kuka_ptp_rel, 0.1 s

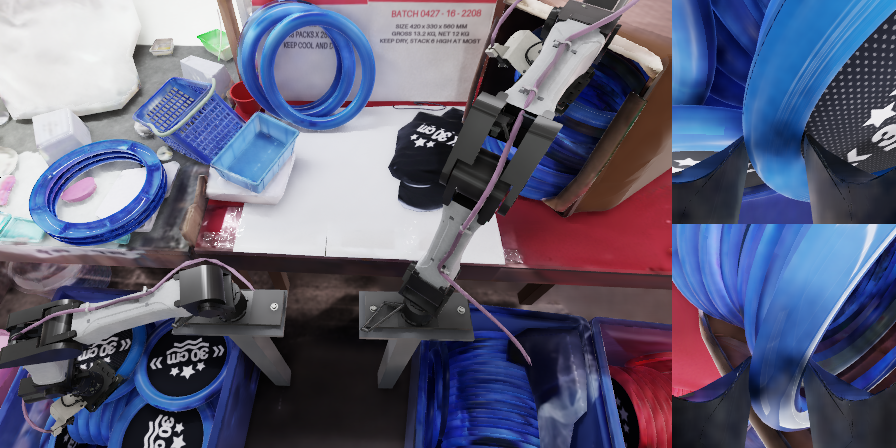R joints -36 97 101 -59 -7 -83, 340 -457 262, 52 -24 -82, 59 -58 55, 35. L joints 106 185 116 -17 4 -41, -81 598 -343, 5 8 -100, 54 84 10, 39. Camera -261 -54 762, 53 4 -84, 3 -100 -3

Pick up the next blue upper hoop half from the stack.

R: PTP_REL {A1 0.54, A2 -2.21, A3 -2.75, A4 2.26, A5 -1.23, A6 1.22}
R: GRIP(0.0)
L: PTP_REL {A1 0.02, A2 -0.25, A3 -0.44, A4 0.24, A5 -0.10, A6 -0.38}
L: GRIP(60.3)
